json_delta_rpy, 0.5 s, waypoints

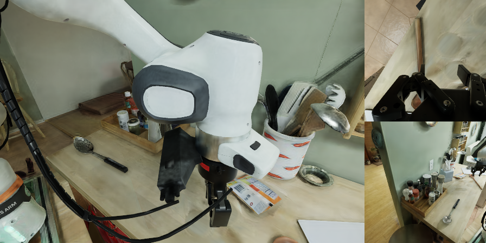R 379 -406 115, -3 0 -100, 65 76 -2, 64. Camera 178 -556 478, 55 67 -50, 77 -64 -2

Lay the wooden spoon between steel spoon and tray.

{"arm": {"position": {"x": 16.0, "y": -58.7, "z": -22.7}, "rotation": {"roll": 0.2, "pitch": -0.9, "yaw": 1.2}}}
